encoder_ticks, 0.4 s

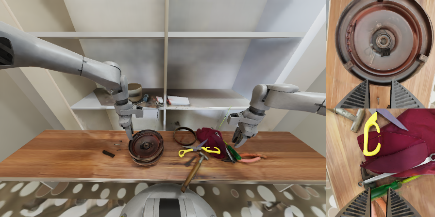R joints 39 -84 -98 -115 4 -45 78, 437 -408 122, 0 0 -100, 97 -24 0, 29. L joints -77 44 139 -111 -57 49 -44, 470 230 149, 1 0 -100, -99 -13 -1, 37. Base. Camera 41 27 633, 84 1 -55, 1 -100 0
2491,1091,934,741,2098,1541,2940,29,1173,2544,3632,789,1404,2603,1547,37,0,0,2048

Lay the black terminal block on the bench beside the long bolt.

2491,1091,934,741,2098,1541,2940,30,1330,2455,3570,835,1305,2629,1715,38,0,0,2048
